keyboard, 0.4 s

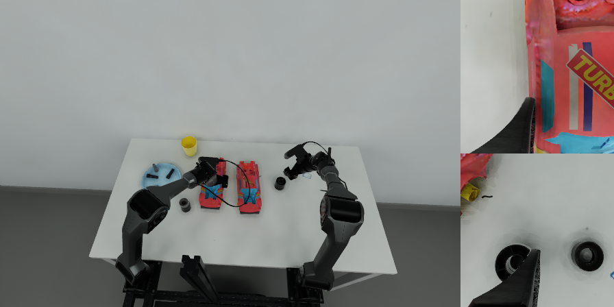R 278 925 570, -20 87 45, 83 -9 55, 91. L -86 965 517, 3 95 31, 100 0 -10, 93. Camera 1023, -1 82 57, 100 1 0

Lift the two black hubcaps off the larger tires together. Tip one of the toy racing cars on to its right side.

R> a26 r46 s14 i4 q9 l4 L> a1 r8 w1 x20
